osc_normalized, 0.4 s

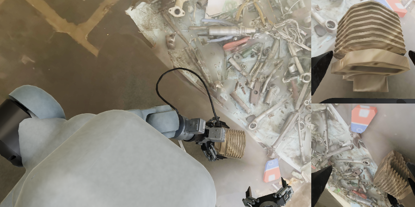R 245 -306 150, 54 18 -82, -76 52 -38, 101. L 287 -150 74, 32 -70 -64, -86 -49 11, 100. Camera 78 -5 1373, 13 10 -99, 60 -80 0

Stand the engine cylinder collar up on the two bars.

[0.000, 0.000, 0.000, 0.000, 0.000, 0.000, -1.00, 0.022, -0.047, -0.069, -0.001, 0.000, -0.001, -1.00]
